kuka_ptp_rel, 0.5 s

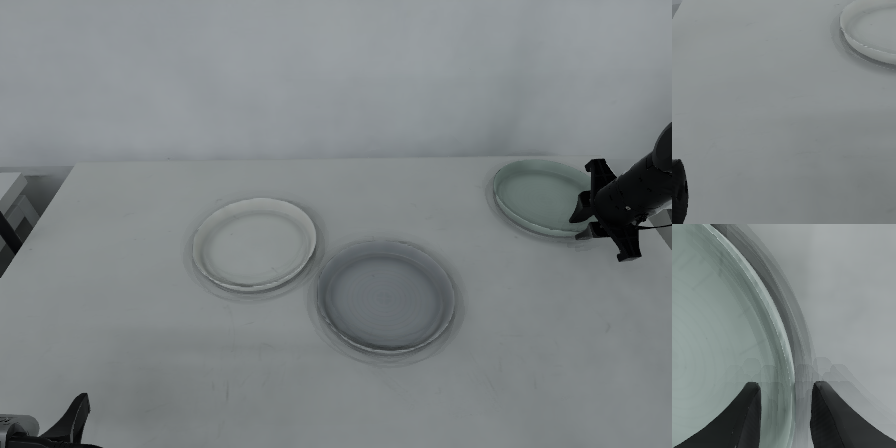R joints -8 120 -81 12 34 66, 479 -344 34, 41 5 -91, -90 -11 -41, 20. L joints -2 -1 1 2 26 -1, 171 306 111, 92 4 -38, 1 -100 -8, 88. Camera 0 26 510, 71 0 -70, 0 -100 0

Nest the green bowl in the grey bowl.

R: PTP_REL {A1 0.09, A2 1.39, A3 -0.44, A4 0.20, A5 -0.96, A6 -0.17}
R: GRIP(19.5)
